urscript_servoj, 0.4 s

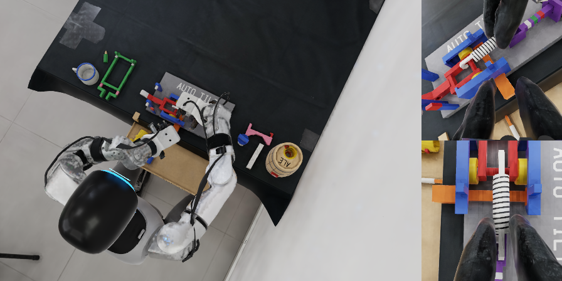R joints -86 -24 92 46 46 16 53, 336 15 48, -4 49 -87, 100 7 0, 14. L joints -25 25 -36 -36 -64 71 65, 262 38 77, 75 -17 -64, -44 -85 -29, 20. Camera 101 -177 1220, 16 9 -98, 49 -87 0
servoj([-1.5037, -0.4197, 1.6029, 0.7951, 0.7964, 0.2783, 0.9315]) # right
rq_move(208) # right
servoj([-0.4420, 0.4319, -0.6313, -0.6330, -1.1229, 1.2332, 1.1419]) # left
rq_move(189) # left

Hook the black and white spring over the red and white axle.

servoj([-1.4933, -0.4116, 1.6026, 0.8165, 0.7950, 0.2609, 0.9455]) # right
rq_move(255) # right
